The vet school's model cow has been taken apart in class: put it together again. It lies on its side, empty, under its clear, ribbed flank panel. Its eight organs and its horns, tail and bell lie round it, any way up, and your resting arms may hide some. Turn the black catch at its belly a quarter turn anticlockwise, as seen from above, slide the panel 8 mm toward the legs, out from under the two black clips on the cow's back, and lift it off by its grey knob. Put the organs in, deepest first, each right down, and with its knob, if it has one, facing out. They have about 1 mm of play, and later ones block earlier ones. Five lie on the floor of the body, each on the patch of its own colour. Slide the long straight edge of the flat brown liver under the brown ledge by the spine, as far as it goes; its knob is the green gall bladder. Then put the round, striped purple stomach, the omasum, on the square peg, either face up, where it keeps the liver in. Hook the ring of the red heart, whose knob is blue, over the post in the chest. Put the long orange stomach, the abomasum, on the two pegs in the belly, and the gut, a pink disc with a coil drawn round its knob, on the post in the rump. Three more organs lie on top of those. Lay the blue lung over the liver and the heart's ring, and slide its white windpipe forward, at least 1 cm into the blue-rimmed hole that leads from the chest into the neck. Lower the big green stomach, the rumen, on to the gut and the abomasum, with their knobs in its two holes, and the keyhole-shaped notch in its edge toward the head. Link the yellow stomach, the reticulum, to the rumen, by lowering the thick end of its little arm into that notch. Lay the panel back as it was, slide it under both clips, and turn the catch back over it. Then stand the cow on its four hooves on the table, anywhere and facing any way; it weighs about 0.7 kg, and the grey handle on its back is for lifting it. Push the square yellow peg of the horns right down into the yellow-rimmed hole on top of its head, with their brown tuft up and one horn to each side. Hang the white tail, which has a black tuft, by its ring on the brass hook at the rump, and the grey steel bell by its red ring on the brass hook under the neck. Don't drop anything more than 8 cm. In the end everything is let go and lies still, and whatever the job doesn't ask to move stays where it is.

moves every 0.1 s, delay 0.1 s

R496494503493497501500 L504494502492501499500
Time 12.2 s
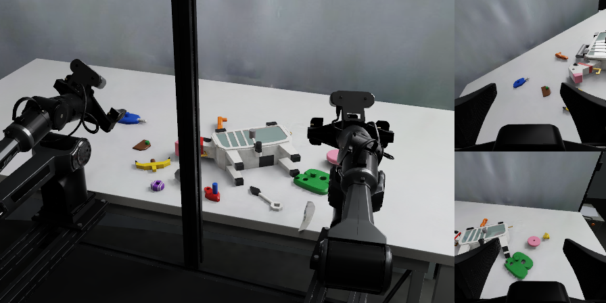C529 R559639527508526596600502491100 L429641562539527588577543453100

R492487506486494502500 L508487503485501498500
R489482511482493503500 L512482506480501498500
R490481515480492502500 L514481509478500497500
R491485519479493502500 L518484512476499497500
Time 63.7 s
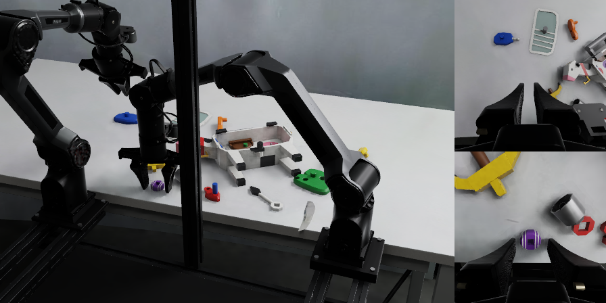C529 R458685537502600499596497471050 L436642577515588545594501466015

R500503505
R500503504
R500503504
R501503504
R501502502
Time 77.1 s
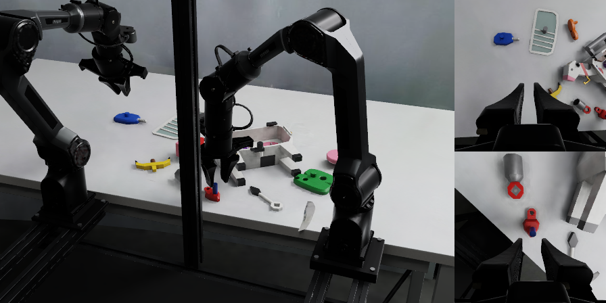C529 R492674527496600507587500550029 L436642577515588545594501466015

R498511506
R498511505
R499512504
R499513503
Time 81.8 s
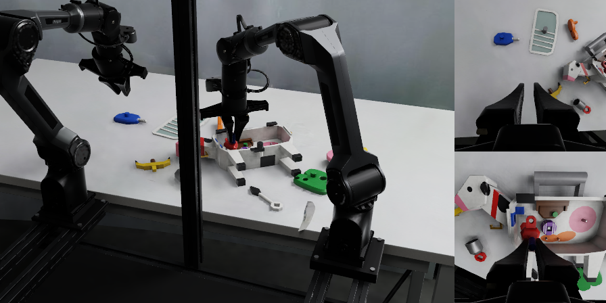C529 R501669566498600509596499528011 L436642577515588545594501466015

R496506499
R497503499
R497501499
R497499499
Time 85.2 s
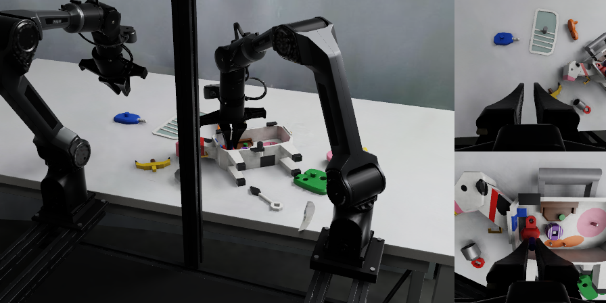C529 R499674566498600508596500529011 L436642577515588545594501466015

R501509500
R501504499
R501502499
R501502500
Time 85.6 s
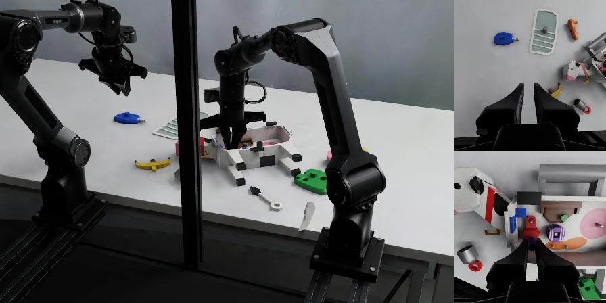C529 R499676566498600508596500529011 L436642577515588545594501466015

R501502499
R501502499
hold
hold
hold
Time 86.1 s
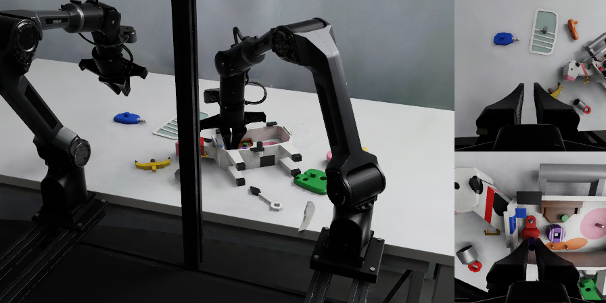C529 R499676566497600508596500529011 L436642577515588545594501466015

R501501499500500500514
R501501499500500500510
R501500499500500500506
hold
hold
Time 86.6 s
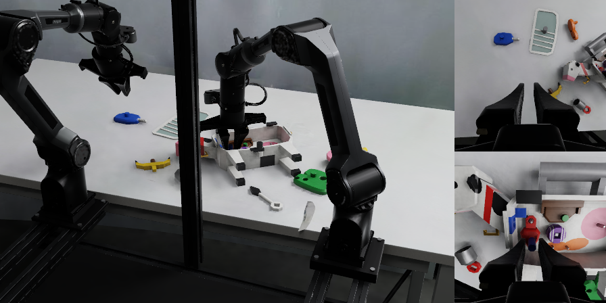C529 R499677566497600509596500529020 L436642577515588545594501466015

hold
R500486500 L511499510498498500517
R500474499 L522498520495496499517
R500475500 L520498518496496499508
R499471497502497503500 L523501519495496499500
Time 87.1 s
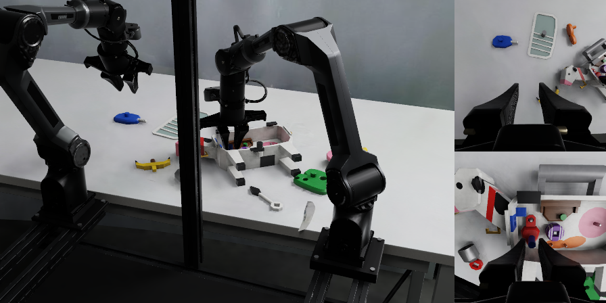C529 R499674566497600509596500529020 L440642581515589544595500469031

R499469493503495505500 L528503520495495500500
R499466490503492507500 L534504524494494500500
R500477491502494505500 L524503517496495500500
R501480489502493505500 L524507516496495500500
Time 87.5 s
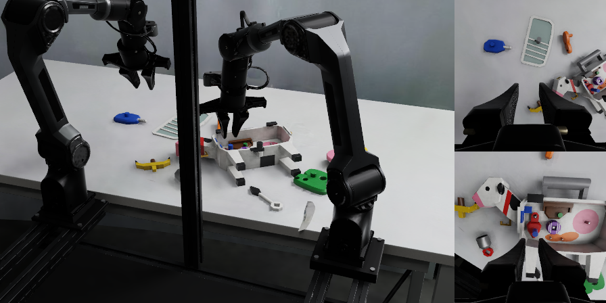C529 R498664564491599512594505534020 L449643588513591539596497474031

R503479487503492506500 L528510517495494501500
R503475485505490508500 L534512520494493501500
R501480491505493506500 L524509513496495501500
R500480492506493507500 L524511511496495501500
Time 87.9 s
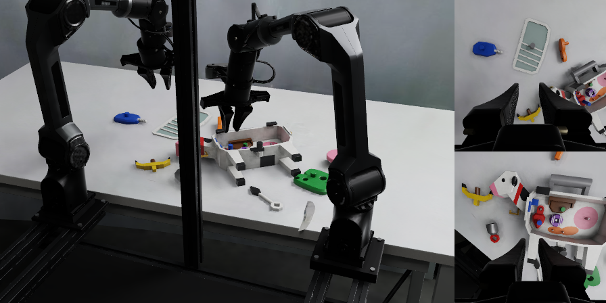C529 R499658559484598513590509542020 L458646594511593536598496480031

R500479491507493508500 L528515512496495501500
R501475488508491509500 L534518514496494502500
R501481493506494506500 L524514509497496502500
R501481492507493506500 L524515507497495502500
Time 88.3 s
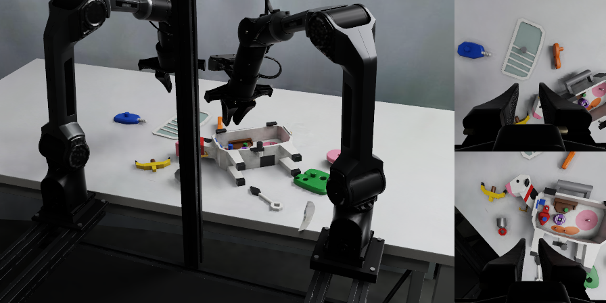C529 R499651555475595517586514550020 L467651598509594533599496485031

R502480490508493507500 L527518508497495502500
R503477487509492508500 L533523509497494502500
R502482492507494506500 L523517505497496502500
R502483492508494506500 L523519503497495502500
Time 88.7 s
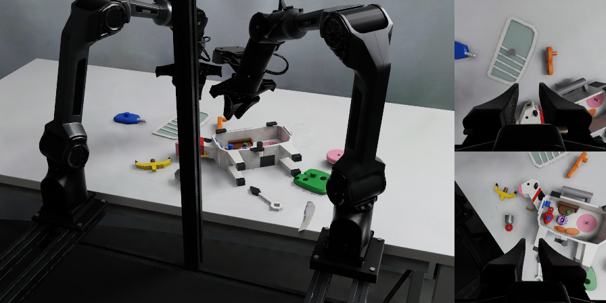C529 R500645551466592521580516558020 L477657601506595530599497490031

R503483490510494506500 L525522503497495503500
R504480487511493507500 L531527503497494503500
R503484492508495505500 L522520501498496503500
R503484492509495505500 L518519499499496502500
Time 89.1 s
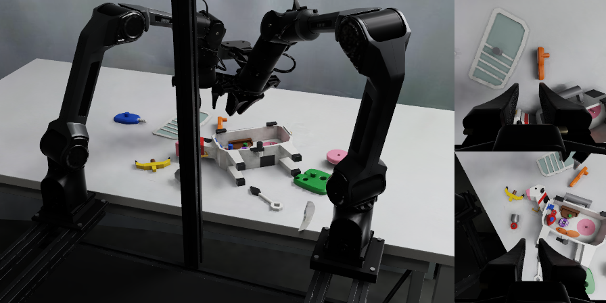C529 R501640546459587526575516564020 L485664603503596528600498495031

R504485491510495505500 L517517499499496502500
R504485491510495505500 L518518499499496502500
R503486493509495505500 L516517499499496503500
R502489496507497504500 L509511499499497502500
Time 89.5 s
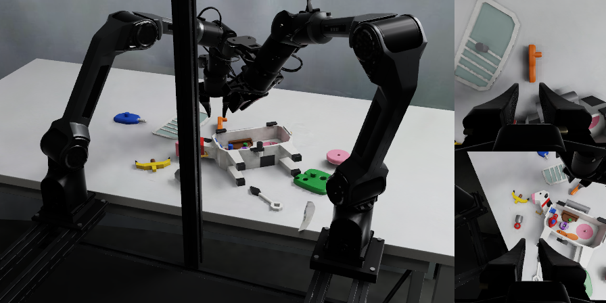C529 R502636542453583531570514570020 L491670603501596527600500499031

R503490496507497503500 L504505499
R503490496507498503500
R503491496507498503500
R503491496507498503500
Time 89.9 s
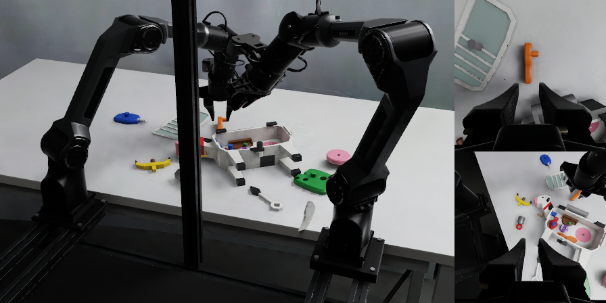C529 R503634540449579534567511573020 L493672603500596527600500501031

R503492496507498503500
R503491496507498503500
R503491497507498503500
R502493499505499502500
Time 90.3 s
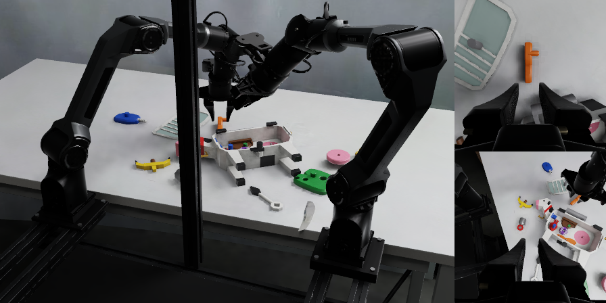C529 R503632538446576537565509576020 L493672602499596526600501501031

R501495501503499501500
R501496502
R501497502
R501497502
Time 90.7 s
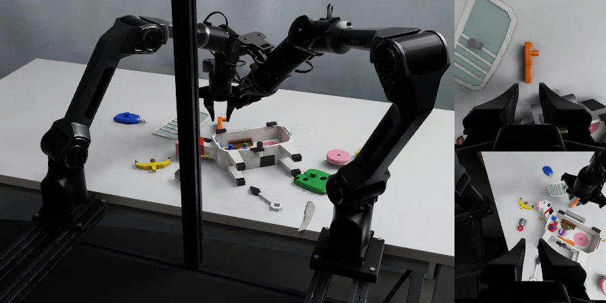C529 R504631537445574538564508577020 L493672602499596526600501501031

R501497502
R500497502
R500498501
hold
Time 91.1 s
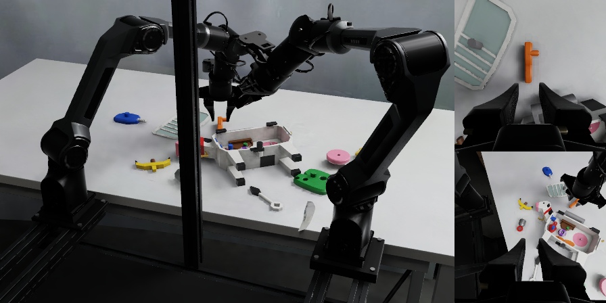C529 R504631537445574539564507577020 L493672602499596526600501501031

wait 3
L500509505
L499515508
L499515509
L500514510
L500512510500501499500
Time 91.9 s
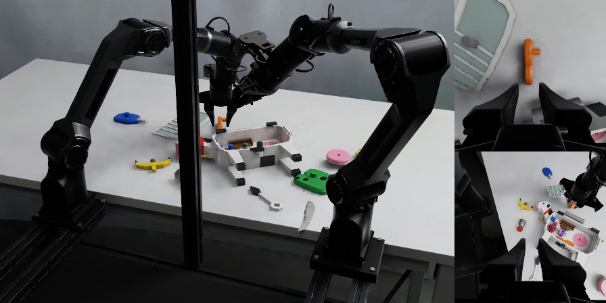C529 R504631537445574539564507577020 L493677603497597525600503501031

L500511510
L500509509
L501506507
L501506507
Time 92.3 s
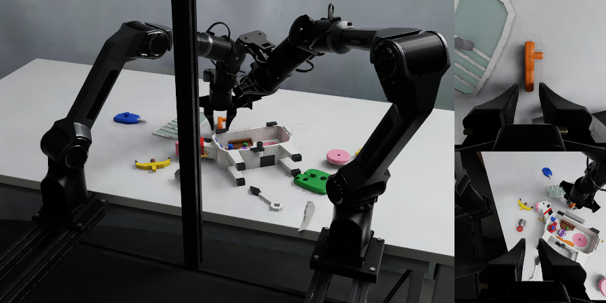C529 R504631538445574539564507577020 L492680604497597524600503501031

L501506507
L501507507
L501507506
L500504505
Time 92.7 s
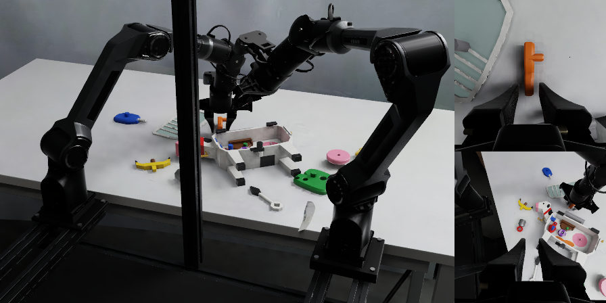C529 R504631538445574539564507577020 L492683605497597524600503501031

L500501505
L500500504
L500500504
L500500504
L500500504
L500500503
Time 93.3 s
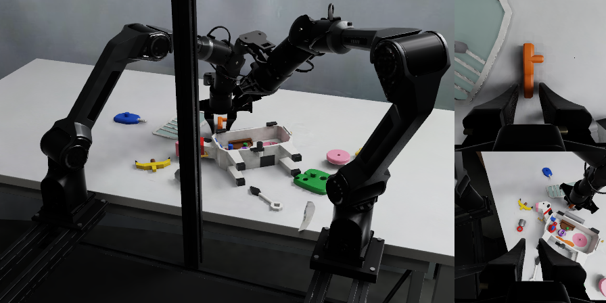C529 R504631538445574539564507577020 L493683606497597525600503501031

hold
hold
hold
hold
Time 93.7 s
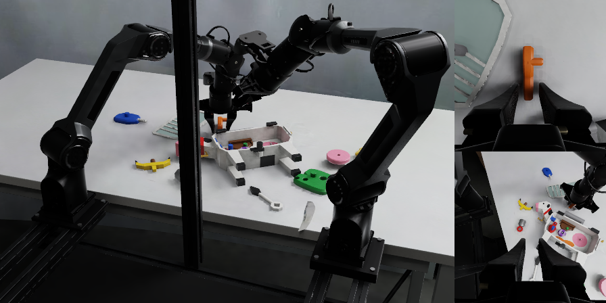C529 R504631538445574539564507577020 L493683607498597525600502501031

hold
L500500500500500500469
L499501500500500500469
L499500500500500500484
L499500499500500500487
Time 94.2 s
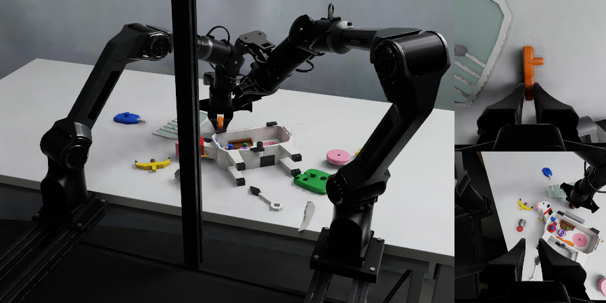C529 R504631538445574539564507577020 L493683607498597525600502501014

L499501499499500500487
L499501499499500500487
hold
hold
hold
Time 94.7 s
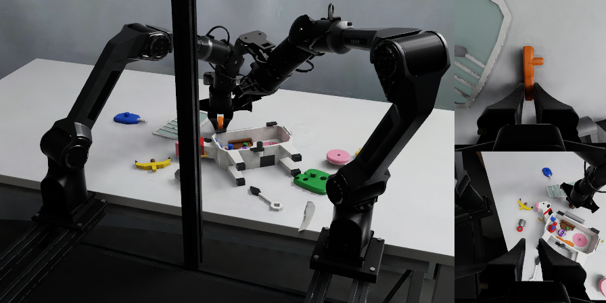C529 R504631538445574539564507577020 L493683607498597525600502500014

hold
L502488494499501498490
R500499500 L504476488498503497490
L508469478496506493490
L512465471495509491490
L513469468494509490490
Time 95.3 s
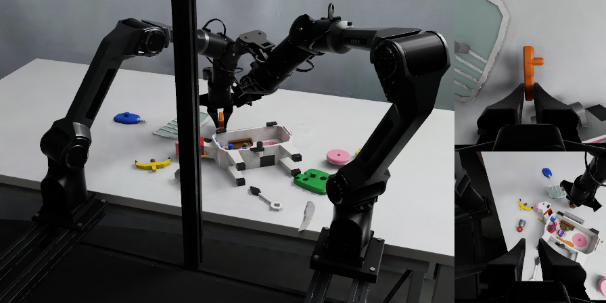C529 R504631538445574539564507577020 L494677604504597523600497497014

L514471466494510489490
L514471464494511489490
L514471465495511489490
L514470465496511488490
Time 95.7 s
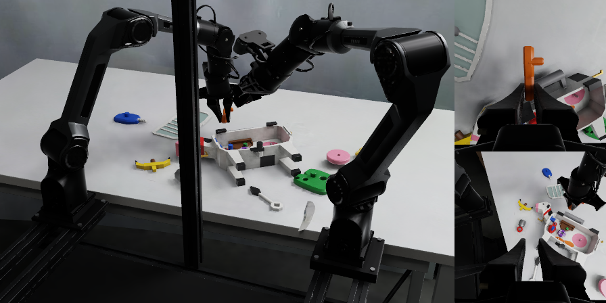C529 R504630538445573539564507577020 L496668593516598514598485488014

L514469464497511487490
L513470466497511487490
L512470465497511487490
L510471463497511487490
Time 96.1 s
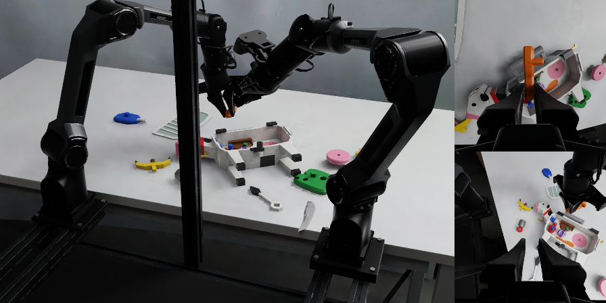C529 R504630538445573539564507577020 L499659582530595507593472478014

L509473463497511487490
L507476461497511487490
L504478458497511487490
L502480458496511488490
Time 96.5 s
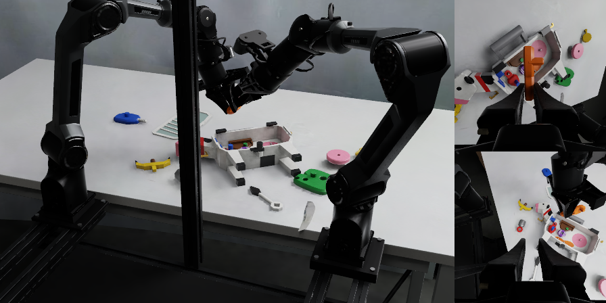C529 R504630538445573539564507577020 L500652570543590498586459470014

L500482457496510488490
L498483456496510488490
L497485456496510488490
L496486456496510488490
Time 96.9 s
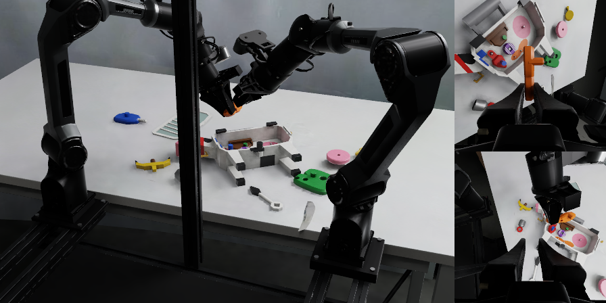C529 R504630538445573539564507577020 L499647557552584488577447464014

L495486459496509488490
L495487463497508488490
L497489471498506490490
L498491476499505491490
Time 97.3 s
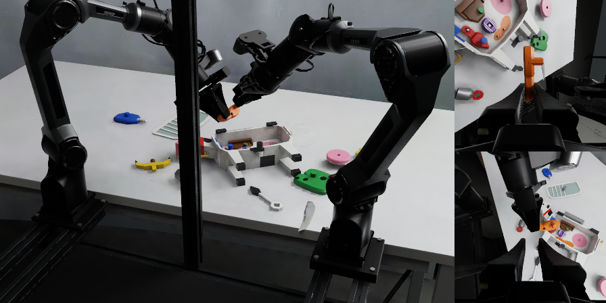C529 R504630538445573539564507577020 L496644544560577479567437460014

L498492480499504493490
L499493482499503494490
L499493485499503494490
L500494487499502495490
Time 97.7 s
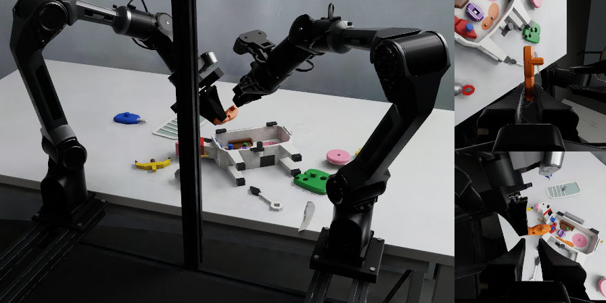C529 R504630538445573539564507577020 L494642538564573476561432459014

L500494488500502495490
L500494489500502496490
L500494489500502496490
L500495490500502496490
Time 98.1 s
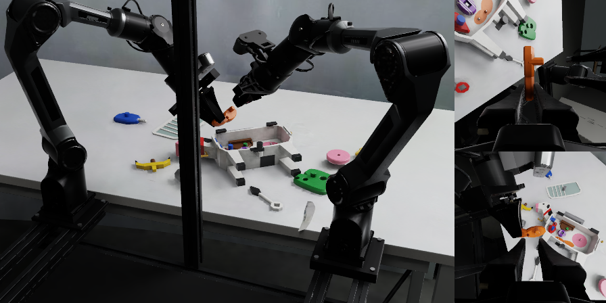C529 R504630538445573539564507577020 L493641535567570474558430459014

L501496493500502497490
L502496495500502497490
L502496497
L502496497
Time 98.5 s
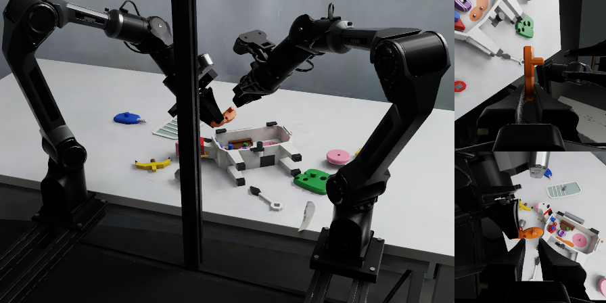C529 R504630538445574539564507577020 L493641533568569473556428458014

L501497498
L501497498
L501497498
L501498498
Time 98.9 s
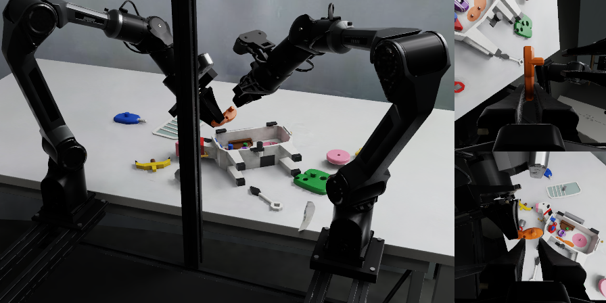C529 R504630538445574539564507577020 L493641533568568473555428458014

hold
hold
hold
hold
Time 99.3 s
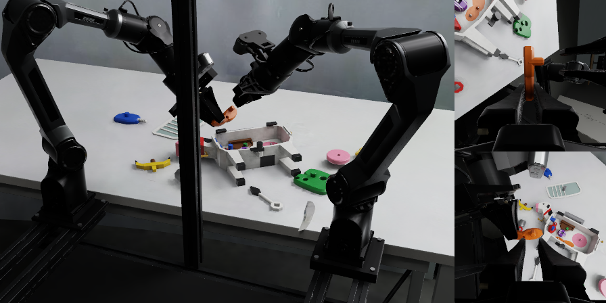C529 R504630538445573539564507577020 L493640533568568472555428458014

hold
R496506504500501501500
R493510506
R492513507
R491516507
R492517505
R493515504
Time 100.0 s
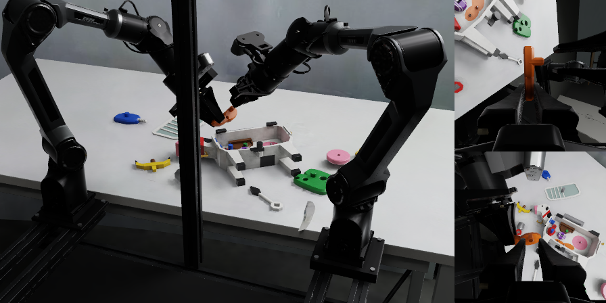C529 R502632540444572541565507576020 L493640532568568472555428458014

R494514503
R494514503
R494514503
R494514503
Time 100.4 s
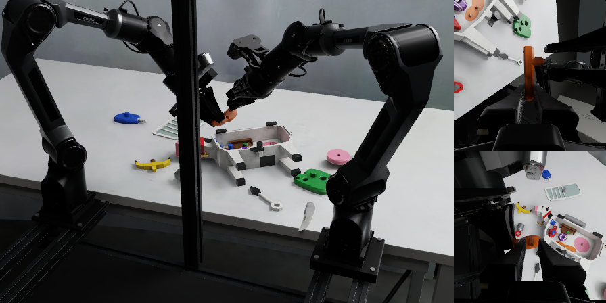C529 R501634541444572541565507576020 L493640532568568472555428458014

R496512502
R497510500
R498509499
R498509499
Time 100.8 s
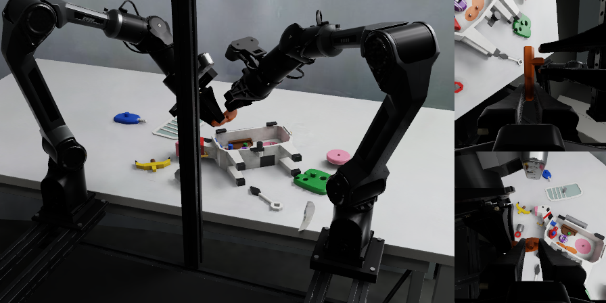C529 R500635542444572541565507576020 L493640532568568472555428458014

R499509500
R499509500
R499507500
R499504499
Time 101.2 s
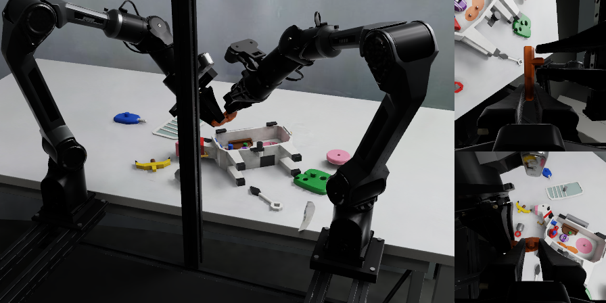C529 R499637542444573540565508576020 L493640532568568472555428458014

hold
hold
hold
hold
R500500500501500500480
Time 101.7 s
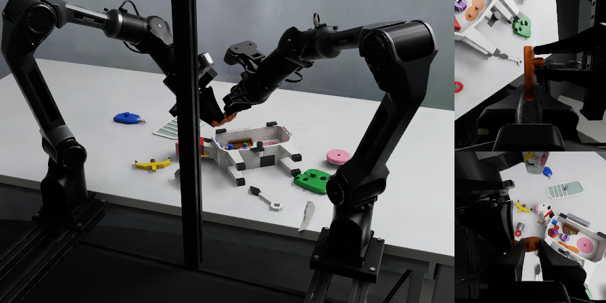C529 R499637542444573540565508576020 L493640533568568472555428458014

R500500500501500500480
R501500500501500500492
R501500500501500500492
R501500500500500499492
